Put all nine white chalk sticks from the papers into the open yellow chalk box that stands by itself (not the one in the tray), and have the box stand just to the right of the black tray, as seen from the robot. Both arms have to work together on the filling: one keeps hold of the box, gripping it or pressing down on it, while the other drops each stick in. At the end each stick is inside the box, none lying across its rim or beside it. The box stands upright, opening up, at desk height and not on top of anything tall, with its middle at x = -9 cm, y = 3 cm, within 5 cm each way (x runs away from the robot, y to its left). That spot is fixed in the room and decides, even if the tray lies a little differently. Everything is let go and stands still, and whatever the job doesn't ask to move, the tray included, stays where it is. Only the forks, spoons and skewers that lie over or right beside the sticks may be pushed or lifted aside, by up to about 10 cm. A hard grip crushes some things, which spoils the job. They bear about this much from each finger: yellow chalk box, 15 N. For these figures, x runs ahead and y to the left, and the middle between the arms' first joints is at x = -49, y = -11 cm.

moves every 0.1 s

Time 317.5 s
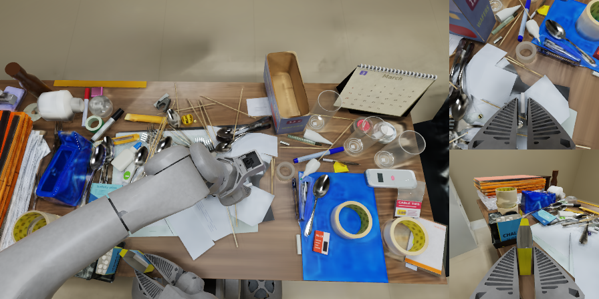C569 R447692248424547546552500586030e561646141 L511696297531594514542500409018e435576232

L502505501
L502505500
L502505500
L501504501
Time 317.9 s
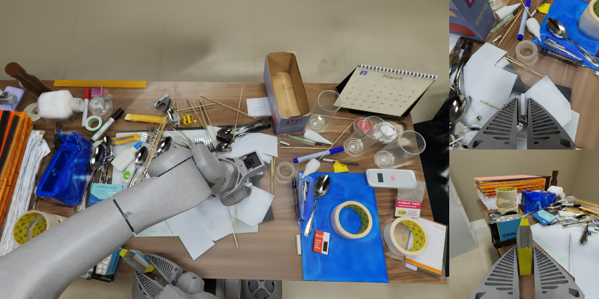C569 R447692248424547546552500586030e561646141 L511698297531594514542500409018e437577232

L502504501
L502504501
L501503500
hold
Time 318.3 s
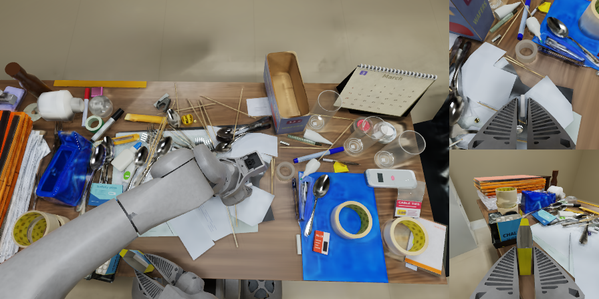C569 R447692248424547546552500586030e561646141 L512699297531594514542500409018e438577231

L500501500
hold
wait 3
L500500500500500500488
L500500500500500500488
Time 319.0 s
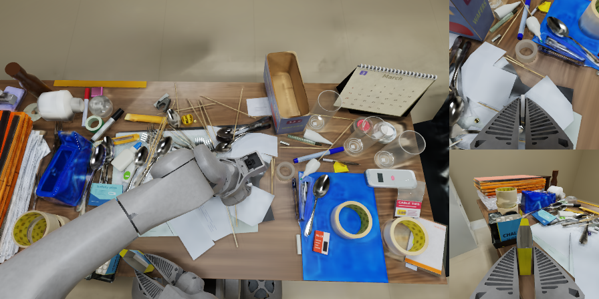C569 R447692248424547546552500586030e561646141 L512700297531594514542500409008e438577231

hold
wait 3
L499499501
L497498501
L496498502
